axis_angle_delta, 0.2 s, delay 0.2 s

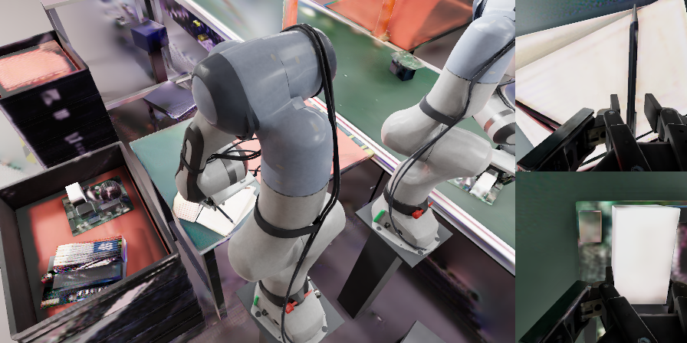R -89 -595 23, 0 -1 -100, 98 21 0, 44. L 344 224 30, 0 0 -100, -13 99 0, 30. Camera -248 475 940, 53 -37 -76, -56 -83 0

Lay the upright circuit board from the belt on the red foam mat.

right position: 0.7 0.3 6.4; rotation: 0.97 0.17 0.16 0.8; gripper: 0.3
left position: 0.0 0.0 5.9; rotation: 0.16 0.21 0.96 0.1; gripper: 3.0
